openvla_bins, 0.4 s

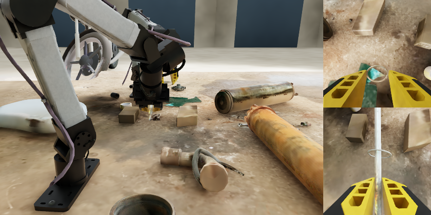R -33 1 805, -4 55 83, 100 2 3, 10. L 28 -111 1147, 13 94 -32, -98 7 -18, 37. Camera 330, 0 -96 -28

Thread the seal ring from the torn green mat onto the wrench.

128 128 128 128 128 128 0 103 129 101 98 143 130 83
